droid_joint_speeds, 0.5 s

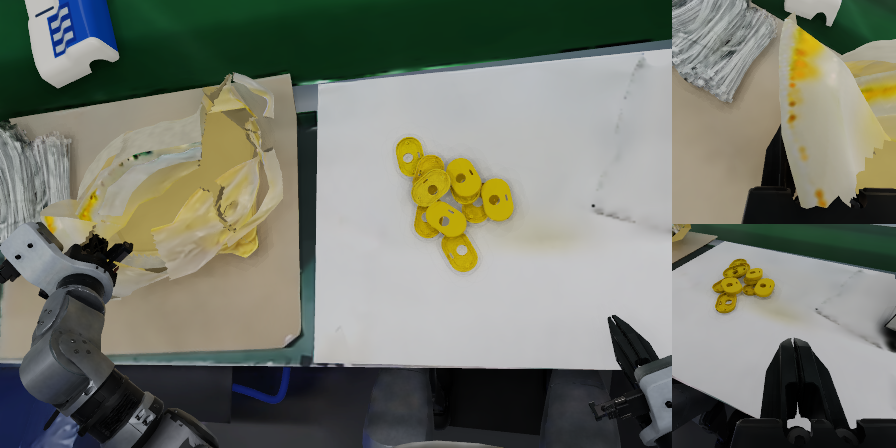R joints 48 -37 10 -41 18 -4 5, 156 -130 80, 84 39 -38, 42 -91 0, 0. L joints -9 51 55 6 -39 71 -3, 242 476 111, 66 41 -63, 61 -78 13, 5. Camera 152 -11 711, 16 27 -95, 5 -96 -26

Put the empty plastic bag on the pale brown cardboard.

[0.00, 0.00, 0.00, 0.00, 0.00, 0.00, 0.00, 1.00, -0.01, 0.02, -0.01, 0.03, -0.01, 0.00, -0.01, 1.00]
